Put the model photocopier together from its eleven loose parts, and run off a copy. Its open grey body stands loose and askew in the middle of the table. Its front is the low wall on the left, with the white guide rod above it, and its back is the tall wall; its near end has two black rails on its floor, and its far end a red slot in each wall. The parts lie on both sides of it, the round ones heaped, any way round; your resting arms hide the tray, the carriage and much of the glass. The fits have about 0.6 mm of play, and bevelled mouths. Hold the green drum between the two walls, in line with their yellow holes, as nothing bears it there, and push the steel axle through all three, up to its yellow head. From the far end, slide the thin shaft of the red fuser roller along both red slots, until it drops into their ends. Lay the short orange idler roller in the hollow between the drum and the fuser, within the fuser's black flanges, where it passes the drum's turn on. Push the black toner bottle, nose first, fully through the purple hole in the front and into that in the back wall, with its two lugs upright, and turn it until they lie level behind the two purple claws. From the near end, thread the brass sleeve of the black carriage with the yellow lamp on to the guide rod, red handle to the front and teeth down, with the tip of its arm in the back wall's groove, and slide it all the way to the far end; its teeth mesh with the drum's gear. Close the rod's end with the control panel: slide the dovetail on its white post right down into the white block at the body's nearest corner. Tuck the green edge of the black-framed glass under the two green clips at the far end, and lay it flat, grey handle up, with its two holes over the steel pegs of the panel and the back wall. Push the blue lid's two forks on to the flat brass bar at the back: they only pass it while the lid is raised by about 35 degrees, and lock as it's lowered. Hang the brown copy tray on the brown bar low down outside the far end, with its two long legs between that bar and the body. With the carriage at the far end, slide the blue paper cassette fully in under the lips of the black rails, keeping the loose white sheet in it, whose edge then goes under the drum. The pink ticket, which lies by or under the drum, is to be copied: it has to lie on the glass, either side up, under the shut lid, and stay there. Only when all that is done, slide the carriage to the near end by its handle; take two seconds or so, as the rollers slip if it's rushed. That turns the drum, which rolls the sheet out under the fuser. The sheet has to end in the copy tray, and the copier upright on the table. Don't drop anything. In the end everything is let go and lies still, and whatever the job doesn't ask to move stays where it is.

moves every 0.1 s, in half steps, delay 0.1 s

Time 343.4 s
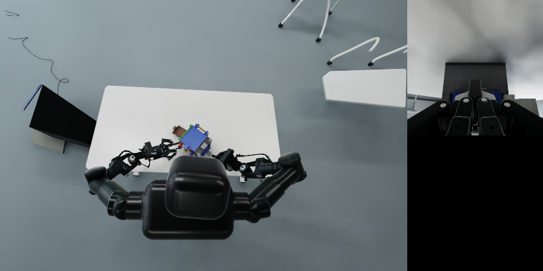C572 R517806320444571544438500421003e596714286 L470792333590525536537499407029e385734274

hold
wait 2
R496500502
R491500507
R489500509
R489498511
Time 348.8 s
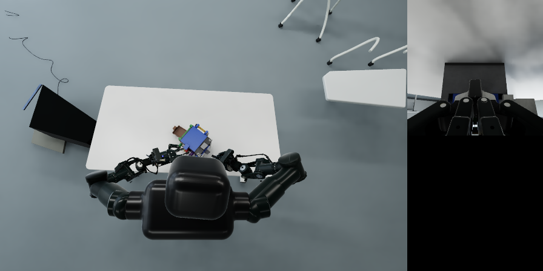C572 R517806319444571544438500421003e597714286 L481792325589525537538500408029e385737271

L513500485
L511500487
L505498494
L504500496
hold
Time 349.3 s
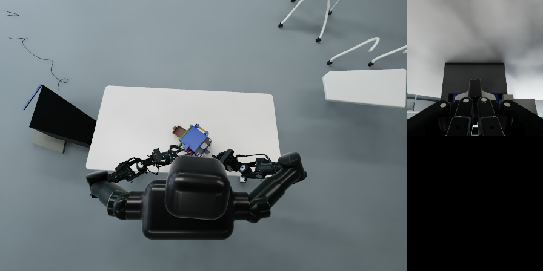C572 R517806319444571544438500421003e597714286 L482792323590525536537500407029e386737271

hold
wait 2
L504500496
L505500494
L509500491
L511500491
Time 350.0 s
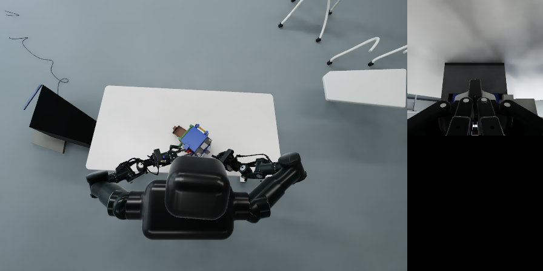C572 R517806319444571544438500421003e597714286 L483792323590525536537500407029e386737271

L507500493
L504500498
L506500498
L508500495
L510500495
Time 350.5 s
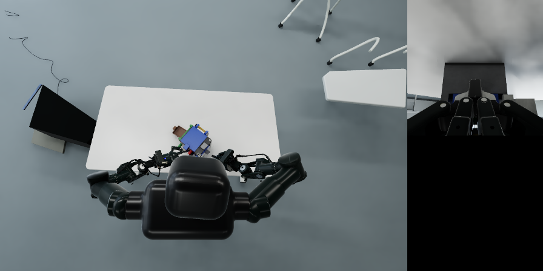C572 R517806319444571544438500421003e597714286 L485792321590525535536500407029e386738270

L506500498
hold
Le501496510
Le501494510
L498500504
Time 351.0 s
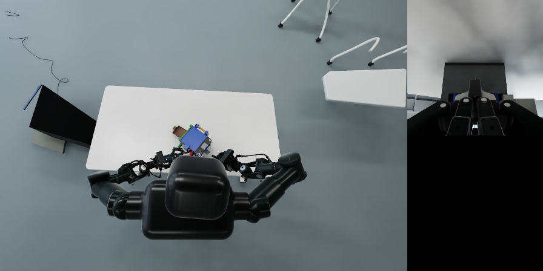C572 R517806319444571544438500421003e597714286 L487792319591524535536499407029e386738271

L498500504
L498500504
L498500504
L498500504
L498500504
hold
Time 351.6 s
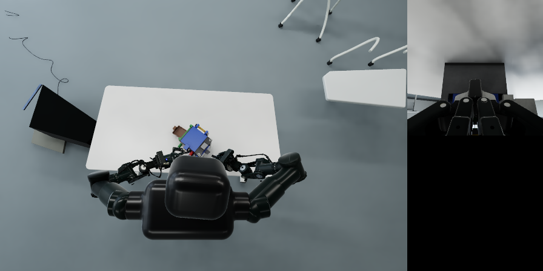C572 R517806319444571544438500421003e597714286 L487792319590525535536499407029e386738271

hold
L493500507
L489500509
L487500509
L487500511
L485500513
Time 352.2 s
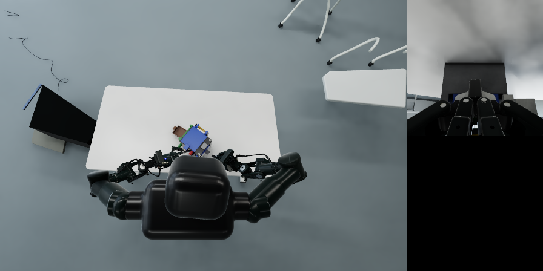C572 R517806319444571544438500421003e597714286 L485792320591525534536499407029e386737272

L483500517
L484500519
L482500522
L487498515
L489498515
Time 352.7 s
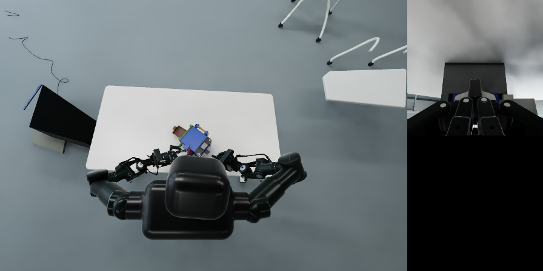C572 R517806319444571544438500421003e597714286 L482792322591525534535499406029e386736272

L487498515
L489498513
L493498511
L497498508
L497498508
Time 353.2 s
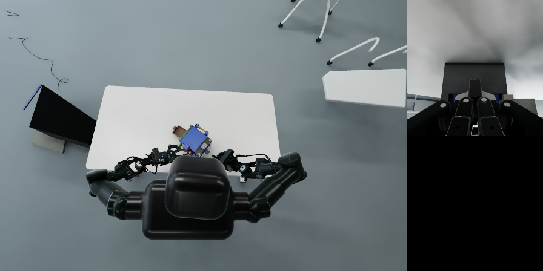C572 R517806319444571544438500421003e597714286 L481792323591525534535499407029e385736272

L498498506
L498498504
L498498504
L500498504
hold
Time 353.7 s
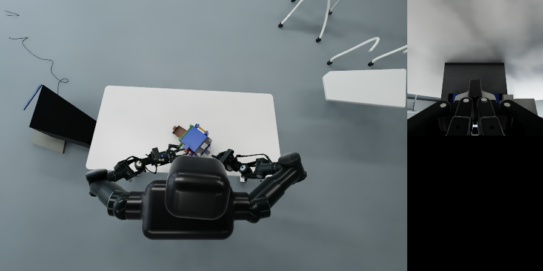C572 R517806319444571544438500421003e597714286 L480792324590525534536499407029e385736272

hold
L495500506
L489500511
L487498515
L485498513
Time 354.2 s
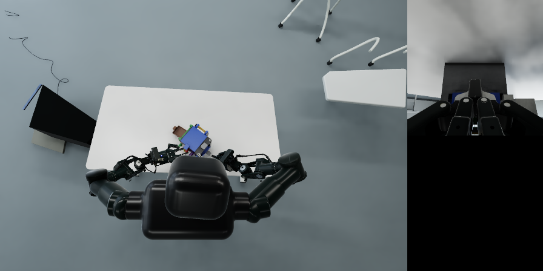C572 R517806319444571544438500421003e597714286 L479792325591525535536499407029e385735273

L485500513
L487502509
L489502507
L488502505
L489502507
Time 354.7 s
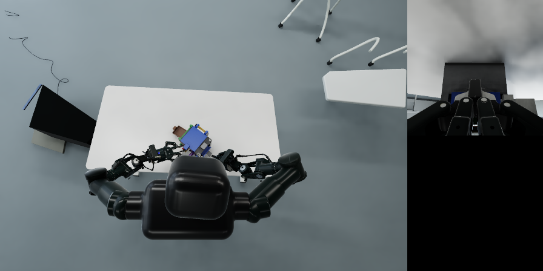C572 R517806319444571544438500421003e597714286 L476792328590524535537500407029e385735273

L487502507
L487502507
L486502505
L492502501
L494502500
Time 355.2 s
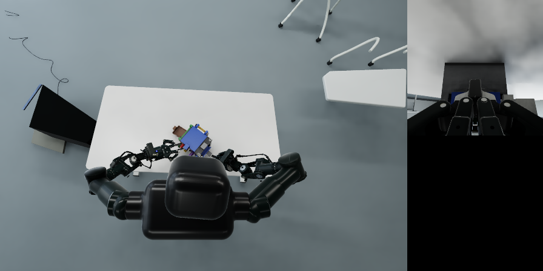C572 R517806319444571544438500421003e597714286 L472792331590524536537500407029e385734274

L492502501e502506494
L494504500e502506494
L494506502
L494504500
L494504498
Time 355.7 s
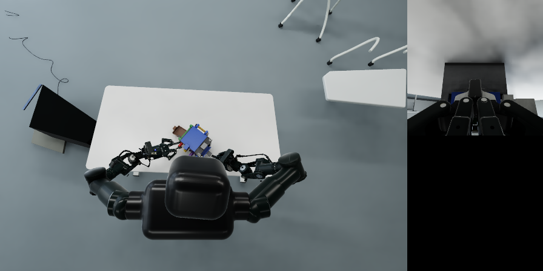C572 R517806319444571544438500421003e596714286 L470792333590524536537500407029e385735274

L496504498
L498504498
L498504500
L498504500
L498504498
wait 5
R496500504
R491500507
R487500509
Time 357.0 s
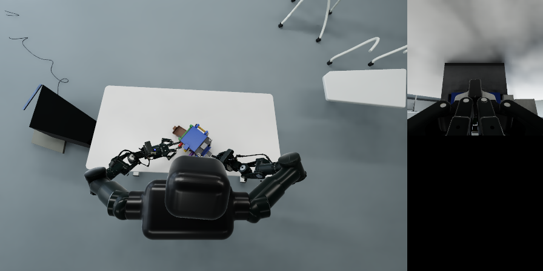C572 R517806319444571543438500421003e596714286 L470792333591524535536500407029e385735274

R487498511
R489498513
R489498513
R487498513
R485498511
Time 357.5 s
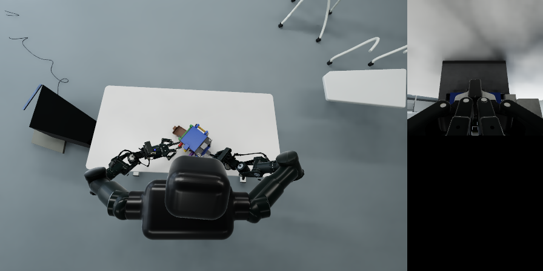C572 R514806321445571543438500421003e595715288 L470792333590524535536500407029e385735274

R491498507
R494498504
R498498504
R498498504
R498498504
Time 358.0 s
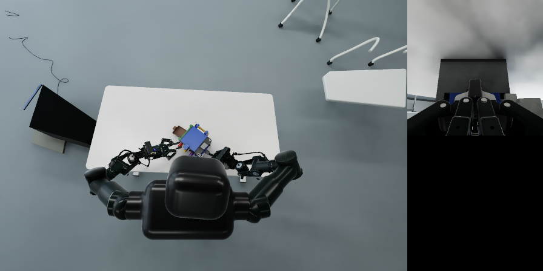C572 R513806322444571543438500421003e594716289 L470792333590525535536500407029e385735274

R498498504
R498498502
hold
R506498496
R511498491
R515500489
R511504489
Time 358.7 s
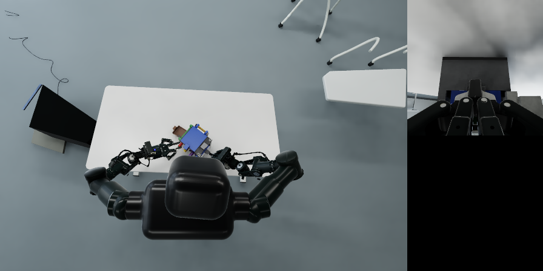C572 R514806322444570544438500421003e594715288 L470792333590525535536500407029e385735274

R509504489
R511504487
R515504485
R513504485
R507504489
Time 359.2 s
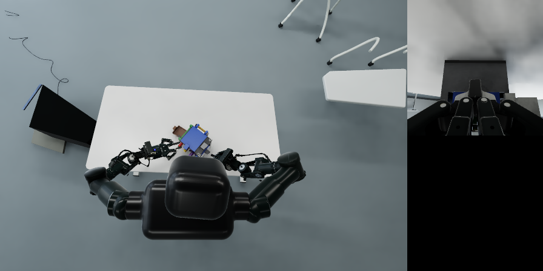C572 R516806320444570544438500421003e596715287 L470792333590525535536500407029e385735274

R503502494
R504502496
R504502496
R502502496
R502504496
R502502496
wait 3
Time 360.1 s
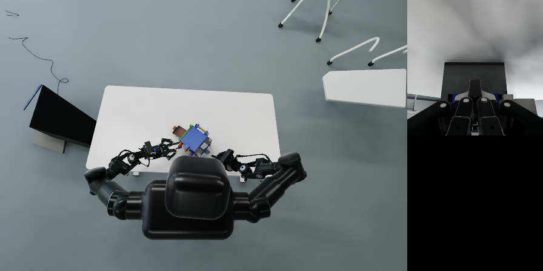C572 R517806319444571544438500421003e596714286 L470792333590525535536500407029e385735274

hold
L504500498
L509500493
L513498491
L517494487
L521494484
L521494482
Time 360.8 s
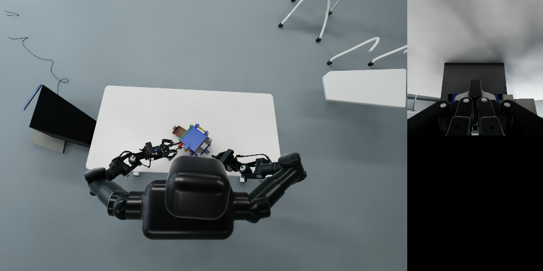C572 R517806319444571544438500421003e596714286 L471793332590526536538500407029e385735273

L521494482
L522494480
L523494482
L522494480
L522494480
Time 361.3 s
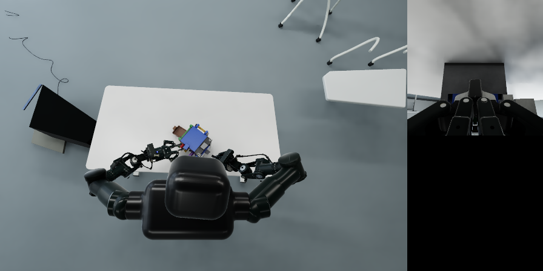C572 R517806319444571544438500421003e596714286 L473793330589526537538500407029e385735273

L524494480
L521494484
L515492487
L511492491
L511492491
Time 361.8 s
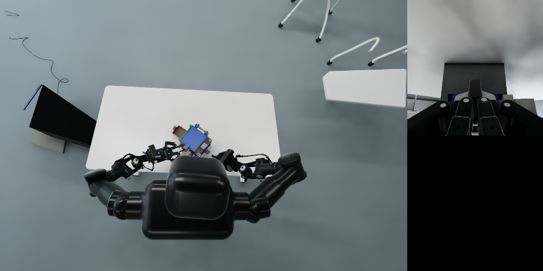C572 R517806319444571544438500421003e596714286 L475793329589526537538500407029e385735272

L511494491
L511494491
L511494491
L509494493
L506496496
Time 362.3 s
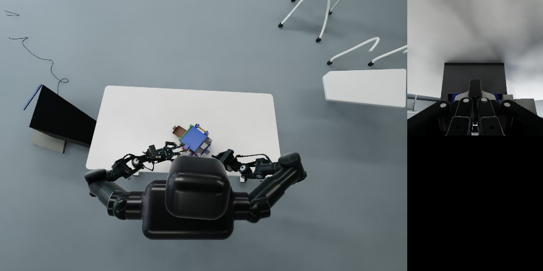C572 R517806319444571544438500421003e596714286 L476792328590526536537500407029e385735272

L506496496
L504496498
hold
hold
hold
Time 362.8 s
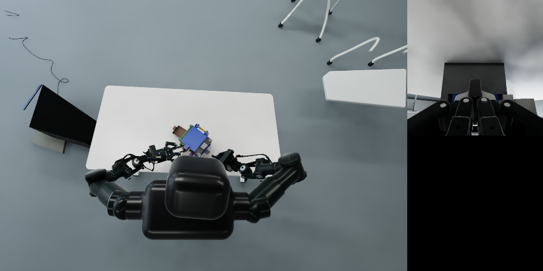C572 R517806319444571544438500421003e596714286 L476792328590525535537500407029e385735272

L491498491
L481500484
L468506477496498498500
L462512473492494499500
L467518489482488497500
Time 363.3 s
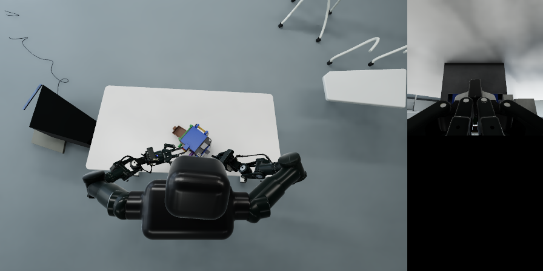C572 R517806319444571544438500421003e596714286 L474791323591523535536498407029e383735270

L475522508471484492500
L481524514467484491500
L483524513467484493500
L481522514469484492500
L481522516469484491500
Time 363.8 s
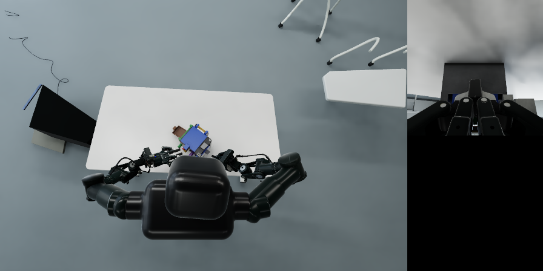C572 R517806319444571544438500421003e596714286 L470794324589524539544471415029e383735267

L481522516467484491500
L483522513467484491500
L481522514469482492500
L481524512469482492500
L485516509482490495500
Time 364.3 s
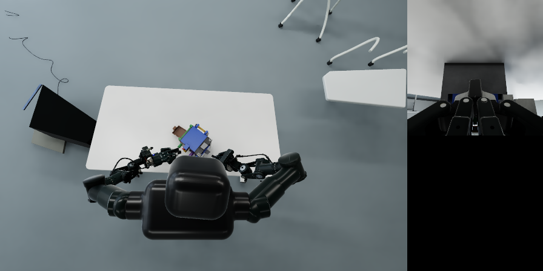C572 R517806319444571544438500421003e596714286 L468797326586526543550444434029e384737266

L487516507482492495500
L483518511475488494500
L485518509480490496500
L485518509480488496500
L483520511475486494500
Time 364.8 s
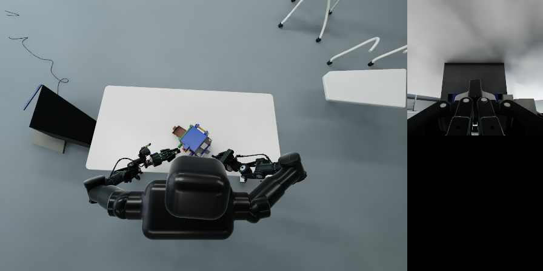C572 R517806319444571544438500421003e596714286 L467800327585527545549429449029e384738265

L485518507480490496500
L488514505490494501500
L488510505
L490508505
L488508505
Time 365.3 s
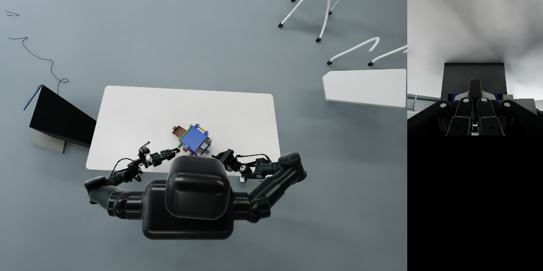C572 R517806319444571544438500421003e596714286 L466801328584528546549423459029e384738264

L488508505
L490508503
L494506500
L496502500
hold
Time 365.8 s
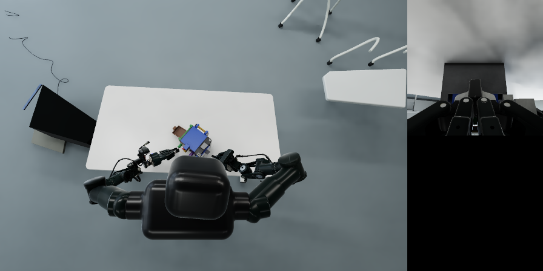C572 R517806319444571544438500421003e596714286 L465802328583530547550423460029e384738264

hold
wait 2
L507500507
L513500515
L518498521
L516498519
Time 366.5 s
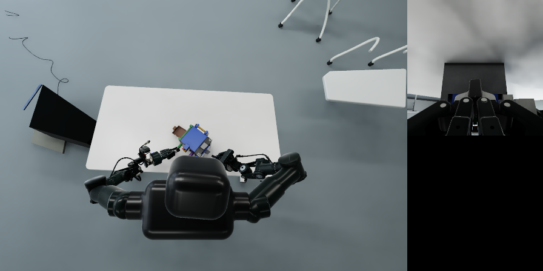C572 R517806319444571544438500421003e596714286 L466802330583530547550423461029e385738265

L511498515
L511498513
L511498513
L511498513
L509500511
